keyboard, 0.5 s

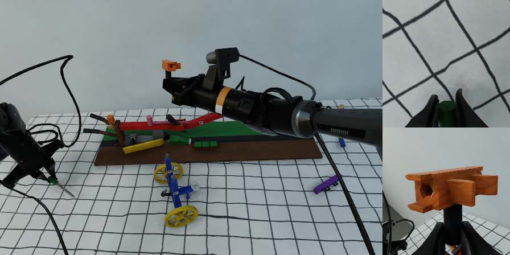R -64 298 448, -84 2 54, 51 37 78, 12. L -401 519 365, -1 100 6, 56 -4 83, 11. Camera 550, -4 70 72, 100 5 0

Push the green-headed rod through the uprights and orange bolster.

R> a9 f17 s54 i17 e1 l32 x12 L> d124 r24 w39 i6 e18 l10 x11
